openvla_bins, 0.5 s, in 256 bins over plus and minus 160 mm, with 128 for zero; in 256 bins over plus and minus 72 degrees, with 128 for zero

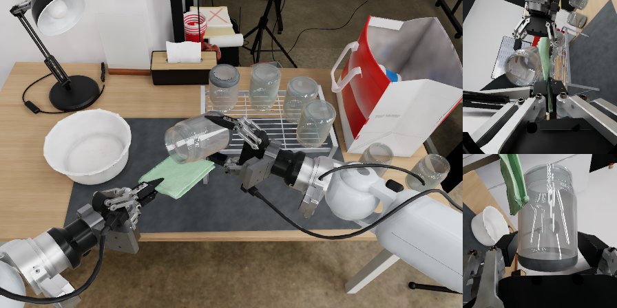R -51 -38 665, -92 -36 15, 20 -78 -60, 75. L -127 51 618, 65 -48 59, 10 82 56, 6. Camera 857, 4 -58 -81

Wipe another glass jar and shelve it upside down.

119 127 143 152 131 148 86 128 128 128 77 166 84 0
